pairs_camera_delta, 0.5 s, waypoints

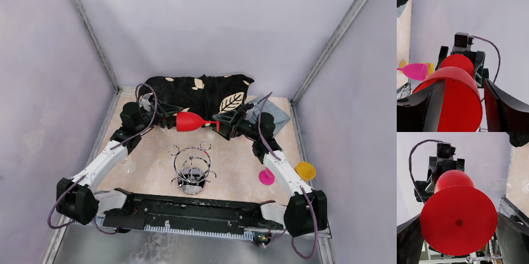R 74 -40 818, -84 -43 33, 5 54 84, 79. L -76 -78 816, 81 -45 38, 3 -61 -79, 44. Camera 1000, 1 -54 -84

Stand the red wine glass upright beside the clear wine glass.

R: position x=+13 y=-11 z=+5 rotation rx=-0.9 ry=+1.7 rz=+3.9 grip=-17 | L: position x=+29 y=-7 z=-25 rotation rx=+5.3 ry=+2.3 rz=+1.8 grip=+1
